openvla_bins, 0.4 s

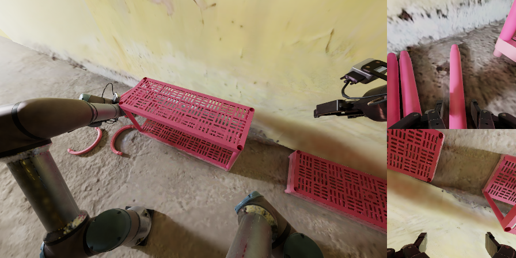R 413 -45 405, 11 7 99, -99 -5 11, 87. L -435 -140 1007, 60 8 80, 54 70 -48, 46. Camera 774, -5 -53 -84

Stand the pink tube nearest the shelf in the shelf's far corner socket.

128 128 128 128 128 128 253 128 130 130 128 128 128 131
